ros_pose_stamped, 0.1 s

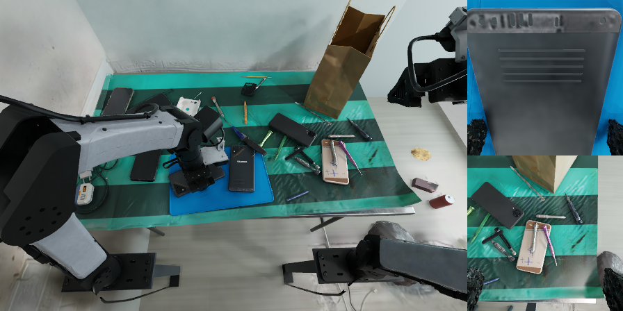R 283 -353 309, 48 0 -88, 2 -100 1, 94. L 251 110 16, 0 0 -100, -91 -42 0, 94. Camera -5 14 609, 48 -3 -88, -3 -100 1
right_pose: {position: {x: 0.2828, y: -0.3525, z: 0.3087}, orientation: {x: 0.969, y: 0.012, z: 0.247, w: 0.005}}
right_gripper: {position: 0.0940}
left_pose: {position: {x: 0.2514, y: 0.1098, z: 0.0157}, orientation: {x: 0.842, y: -0.539, z: -0.001, w: 0.000}}
left_gripper: {position: 0.0940}

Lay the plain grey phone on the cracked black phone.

left_pose: {position: {x: 0.2540, y: 0.1098, z: 0.0171}, orientation: {x: 0.842, y: -0.539, z: -0.005, w: -0.004}}
